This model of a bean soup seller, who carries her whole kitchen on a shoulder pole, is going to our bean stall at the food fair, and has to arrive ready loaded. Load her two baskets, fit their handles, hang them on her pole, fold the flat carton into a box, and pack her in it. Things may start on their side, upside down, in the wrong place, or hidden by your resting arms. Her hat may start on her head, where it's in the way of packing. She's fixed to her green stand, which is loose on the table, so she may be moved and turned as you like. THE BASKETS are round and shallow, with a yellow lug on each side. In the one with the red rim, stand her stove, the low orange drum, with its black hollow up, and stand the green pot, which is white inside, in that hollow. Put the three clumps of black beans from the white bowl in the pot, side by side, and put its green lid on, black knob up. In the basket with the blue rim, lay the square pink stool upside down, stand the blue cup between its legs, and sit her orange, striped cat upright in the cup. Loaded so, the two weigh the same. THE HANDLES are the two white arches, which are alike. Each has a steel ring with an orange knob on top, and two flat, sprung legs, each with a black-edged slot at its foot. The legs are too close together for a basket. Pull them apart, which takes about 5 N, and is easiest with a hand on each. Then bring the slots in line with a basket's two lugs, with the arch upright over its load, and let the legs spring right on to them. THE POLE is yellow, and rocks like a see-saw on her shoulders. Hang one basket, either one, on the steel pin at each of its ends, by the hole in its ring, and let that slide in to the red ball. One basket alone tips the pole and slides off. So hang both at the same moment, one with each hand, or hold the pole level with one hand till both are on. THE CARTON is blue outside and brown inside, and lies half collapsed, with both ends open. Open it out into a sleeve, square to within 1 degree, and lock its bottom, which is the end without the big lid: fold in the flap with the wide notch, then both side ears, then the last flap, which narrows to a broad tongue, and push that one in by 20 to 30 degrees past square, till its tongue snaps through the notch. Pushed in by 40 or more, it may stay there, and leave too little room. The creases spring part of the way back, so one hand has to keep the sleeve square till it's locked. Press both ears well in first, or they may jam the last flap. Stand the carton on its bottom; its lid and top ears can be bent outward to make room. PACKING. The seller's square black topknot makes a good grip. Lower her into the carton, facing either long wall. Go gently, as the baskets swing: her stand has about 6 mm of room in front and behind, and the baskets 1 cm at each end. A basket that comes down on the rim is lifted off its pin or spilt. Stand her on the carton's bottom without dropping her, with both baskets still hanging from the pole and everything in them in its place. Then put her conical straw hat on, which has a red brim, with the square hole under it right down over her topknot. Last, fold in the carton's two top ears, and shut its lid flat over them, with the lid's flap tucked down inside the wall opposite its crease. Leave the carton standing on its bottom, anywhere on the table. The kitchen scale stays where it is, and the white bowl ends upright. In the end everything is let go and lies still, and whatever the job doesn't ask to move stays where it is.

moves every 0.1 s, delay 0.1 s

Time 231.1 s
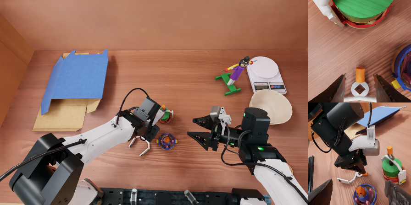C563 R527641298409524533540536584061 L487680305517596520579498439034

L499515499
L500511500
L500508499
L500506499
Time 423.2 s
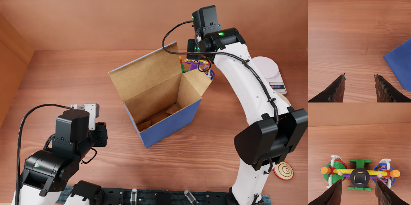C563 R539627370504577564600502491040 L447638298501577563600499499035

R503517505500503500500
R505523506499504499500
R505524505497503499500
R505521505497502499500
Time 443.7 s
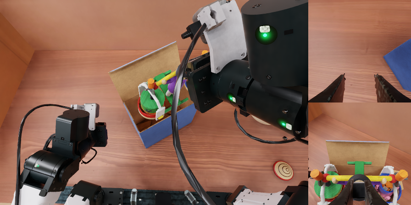C563 R514563302457556571586501551014 L447638298501577563600499499035

R482523514493501496490
R484523514493501496490
R484522514494501496490
R483522514494501496490
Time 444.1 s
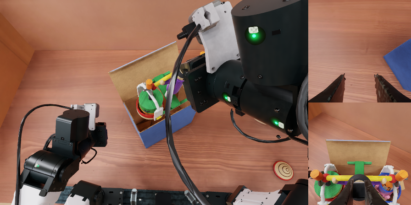C563 R513564303457557570586502551014 L447638298501577563600499499035

R483522514494500496490
R483523514493500496490
R483523514493500496490
R483522514494500496490
R483522514494500496490
R483523514493500496490
R483523514493500496490
R483522514494500496490
R483522514494500496490
R487517511495500497490
R491512507497500498490
R491512507497500498490
R491512508496500498490
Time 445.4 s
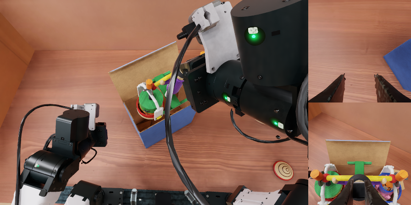C563 R513563303457557571586501551014 L447638298501577563600499499035

R490513508496500498490
R489514509496500498490
R489515509496500497490
R489515509496500497490
R487517511495500497490
R486519512494500497490
R484521513494500496490
R484521513494500496490
R484521513494500496490
R484521513494500496490
R483523514493500496490
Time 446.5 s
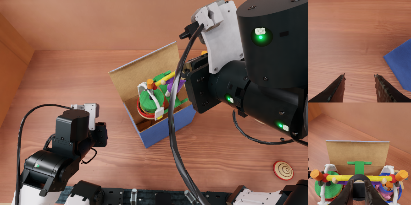C563 R514563302457556571586501551014 L447638298501577563600499499035

R482524515493500496490
R486518511495500497490
R491512506496500499490
R493510504497500499490
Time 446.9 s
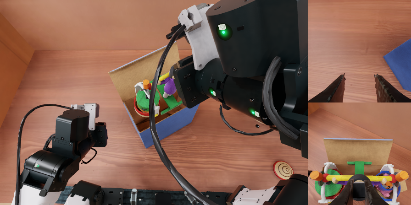C563 R511567305459560569586501550014 L447638298501577563600499499035

R493509504497500499490
R493510504497499499490
R493509504497499499490
R493510504497499499490
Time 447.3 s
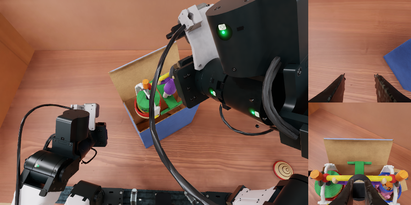C563 R511567305459560569586501550014 L447638298501577563600499499035

R493510504497499499490
R493510504497499499490
R494510504497499499490
R494510504497499499490
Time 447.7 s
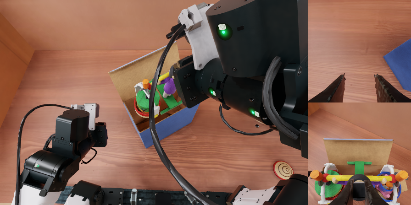C563 R511567305459560569586501550014 L447638298501577563600499499035

R495509502497499499490
R495507502
R495507502
R495507502
R495507502
R495507502
R495507502
R495507502
R495507502
R495507502
R494510506497500499490
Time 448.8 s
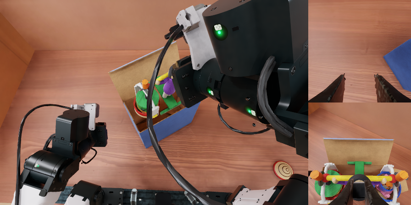C563 R510567306459560569586501550014 L447638298501577563600499499035

R493513510496501498490
R492518512494501497490
R492520513493500496490
R494519511493500497490
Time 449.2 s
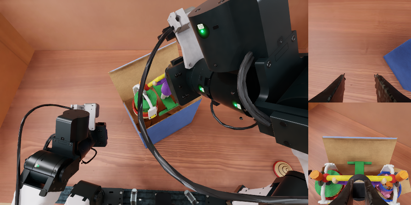C563 R508571308460564566586501551014 L447638298501577563600499499035

R497516510494501497490
R498513510495501498490
R498514510495501498490
R498514510495501498490
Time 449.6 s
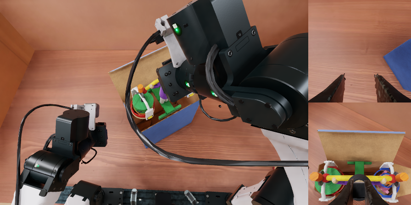C563 R505577311463570561586501551014 L447638298501577563600499499035

R499512508495501498490
R500511507495500498490
R501507505497500499490
R501504505498500500490
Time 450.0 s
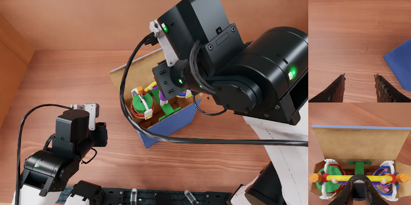C563 R504581313465573558586501551014 L447638298501577563600499499035

R501504504498500500490
R501506505497501499490
R500509507497501499490
R500508506497501499490
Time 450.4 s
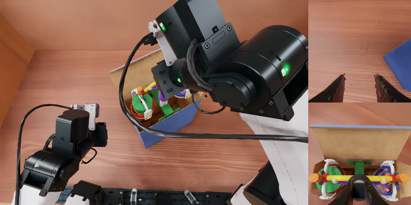C563 R504583314465575557586501551014 L447638298501577563600499499035

R502505504
R502504504
R502504504
R502504504
R503503503
R503503503
R503503503
R502503503
R502510503
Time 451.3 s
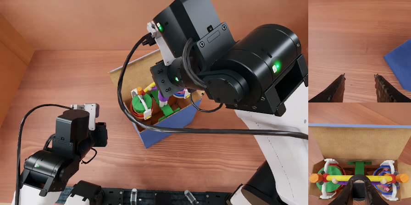C563 R503584315466575556586502551014 L447638298501577563600499499035

R501516503
R504521501498500499490
R510515497
R512510494
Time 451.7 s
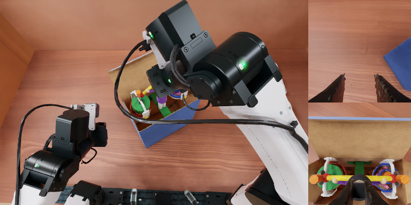C563 R501592318468578554586501550014 L447638298501577563600499499035

R511509493501500502490
R510514493
R508519494
R508523494
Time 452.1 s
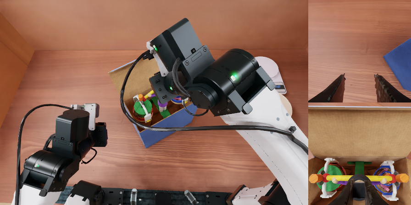C563 R502599317467578554587502550014 L447638298501577563600499499035

R508523494
R507521493
R506520492
R506520492
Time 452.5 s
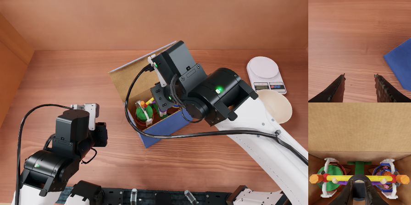C563 R502610317468578553587502550014 L447638298501577563600499499035

R506521493
R506521493
R505522493
R505521493
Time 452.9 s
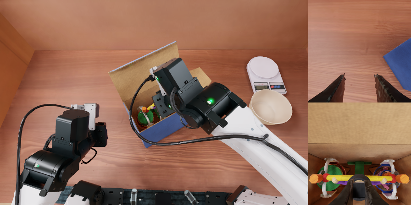C563 R503620317468578553587502550014 L447638298501577563600499499035

R505519494
R505510494
R504506495
R504503495502499502490
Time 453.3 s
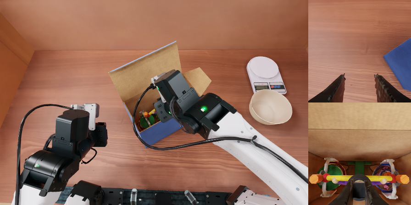C563 R503629317468579553587502550014 L447638298501577563600499499035

R503499496502499502490
R504500495
R503499495
R502500495
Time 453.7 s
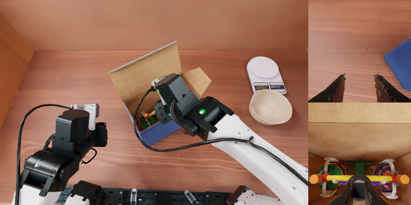C563 R503632317468579553587502550014 L447638298501577563600499499035

R503500495
R503503495
R504506494
R503506495
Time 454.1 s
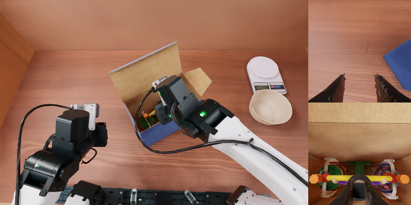C563 R503633317467577554587502550014 L447638298501577563600499499035

R502507495
R502507496
R502507495
R503507495
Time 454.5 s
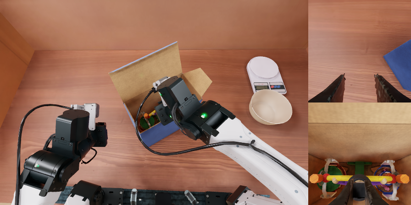C563 R503633317466576555587502550014 L447638298501577563600499499035

R503507496
R503507496
R502507495
R502507495
R502507495
R503507496
R503507496
R502507496
R502507496
R502507496
R502507496
R502507496
R502507496
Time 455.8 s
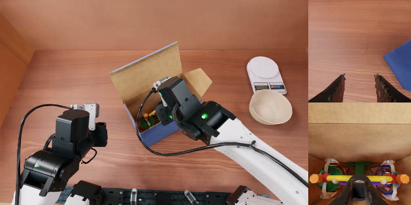C563 R503633316466576555587502550014 L447638298501577563600499499035

R502507497
R502507497
R501507497
R501507497
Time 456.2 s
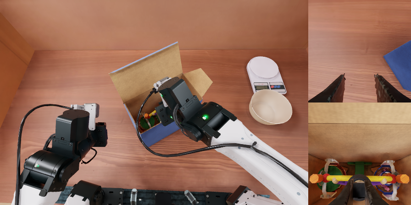C563 R503632316466576556587503550014 L447638298501577563600499499035

R502507498
R502507498
R502507498
R502507498
R502506498
R501505498
R501505498499500498519
R501505498499500498519
R502506498498500498515
R504508496497500497500
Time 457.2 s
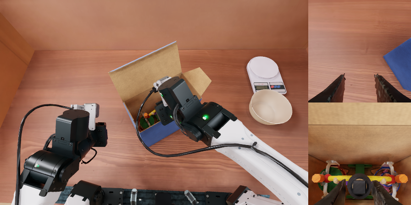C563 R503632317465575557587503550031 L447638298501577563600499499035

R504508496497500497500
R504508496497500497500
R503500497499500499500
R502492498500500500500
R502487497
R502482496
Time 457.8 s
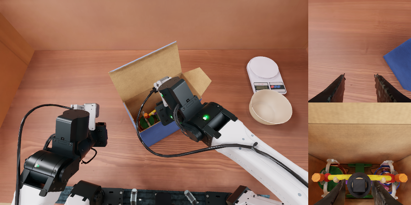C563 R503632317465575556587503550032 L447638298501577563600499499035

R502472496
R501463496
R501454496503499503500
R501450495503499503500
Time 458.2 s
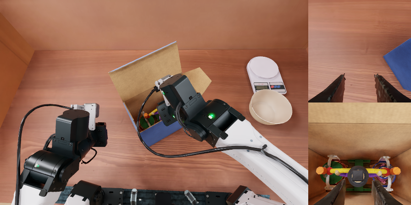C563 R505626314467577555587502550032 L447638298501577563600499499035

R500462497503499503500
R498476499503500502500
R498489499
R498493499
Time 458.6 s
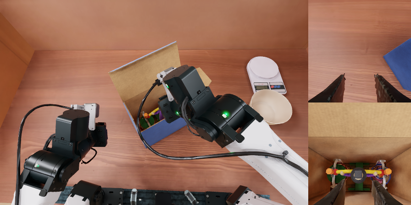C563 R506617313465575557587503550032 L447638298501577563600499499035

R498492500
R498492500
R497492500
R498492500
R498493500
R498493500
R498493500
R498493500
R498493500
R498493500
R498495500
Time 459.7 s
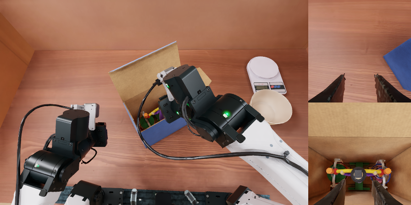C563 R506616313465575557587503550032 L447638298501577563600499499035

R498498500
hold
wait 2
R527497492497510500500
R554494484494520501500
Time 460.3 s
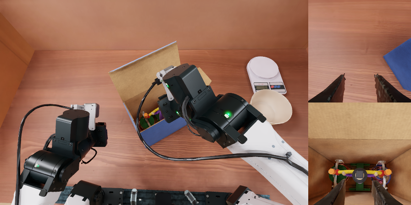C563 R506616312465575556586503550032 L447638298501577563600499499035

R574488478494528503500
R583486478495533504500
R583494477494534503500
R581500478492534502500
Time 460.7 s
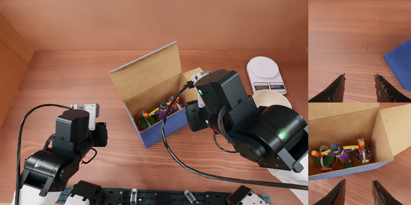C563 R528610303478578558596507527032 L447638298501577563600499499035

R579502477492534502500
R578501476492533503500
R576500476493533503508
R573500475494531504508
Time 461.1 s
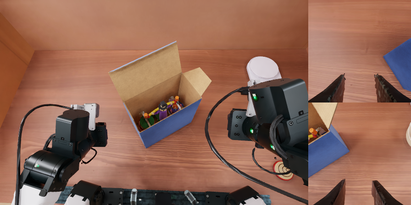C563 R552609294497583555600508494032 L447638298501577563600499499035

R570501474494529504523
R568504473493527504520
R566506474492526504528
R565509476492524504519
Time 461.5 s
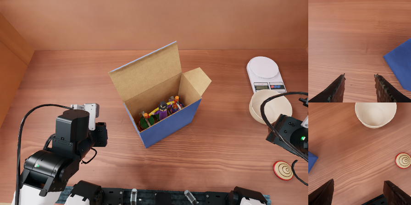C563 R582609281520588543584507446063 L447638298501577563600499499035

R561518479492522504523
R557528481492520504515
R545548486495513503507
R534567487495507504500
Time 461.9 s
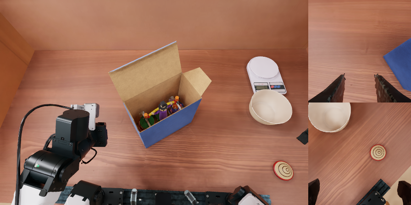C563 R604614273531591529563503422091 L447638298501577563600499499035

R524580487495504506500
R519581487497503505500
R517582487498503505500
R516583486498504505500
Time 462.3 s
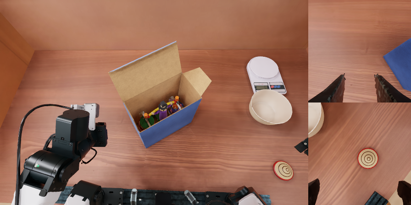C563 R616638269533592523555501417091 L447638298501577563600499499035

R514581487498504506500
R510582487497503507500
R501561489497502507500
R493541491498500507500
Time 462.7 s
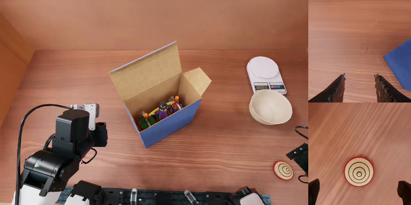C563 R624661267535592519550499414091 L447638298501577563600499499035

R493528494500500505500
R494528495500500504500
R491528494500500505500
R490524494500500506500
